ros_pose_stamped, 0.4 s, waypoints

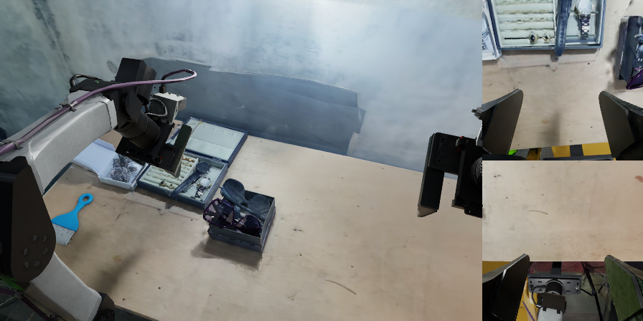R 278 -272 317, 48 2 -88, 2 -100 -2, 87. L 335 264 169, 47 -4 -88, -8 -100 1, 87. Camera -85 -79 717, 65 24 -72, 34 -94 0
right_pose: {position: {x: 0.2780, y: -0.2718, z: 0.3172}, orientation: {x: -0.968, y: -0.008, z: -0.249, w: 0.010}}
right_gripper: {position: 0.0870}
left_pose: {position: {x: 0.3352, y: 0.2643, z: 0.1691}, orientation: {x: 0.969, y: -0.038, z: 0.244, w: 0.014}}
left_gripper: {position: 0.0870}

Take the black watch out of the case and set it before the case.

left_pose: {position: {x: 0.3647, y: 0.2602, z: 0.1167}, orientation: {x: 0.956, y: -0.062, z: 0.288, w: 0.017}}
